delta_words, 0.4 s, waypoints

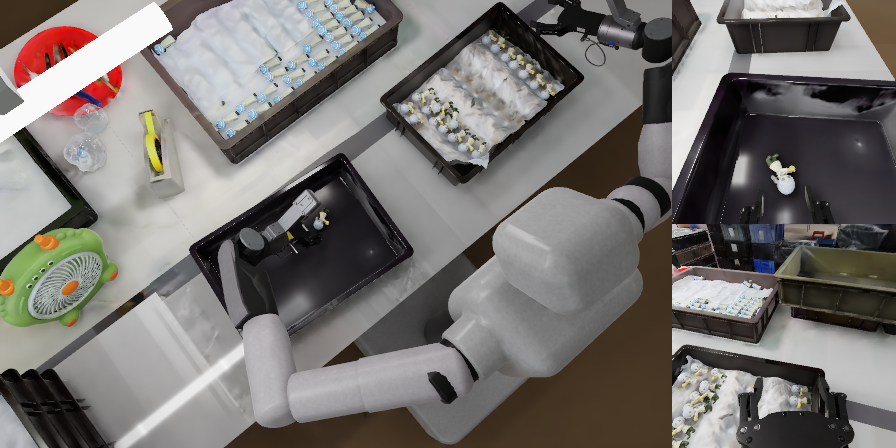R 484 1120 816, -72 42 55, 60 -1 80, 70. L -63 1340 361, 49 77 41, 64 1 -77, 53. Camera 1387, 0 96 26, 100 0 0

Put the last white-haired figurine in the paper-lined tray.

R right 0 tipaway 0 L right 16 down 20 away 8 tipaway 0 close 39
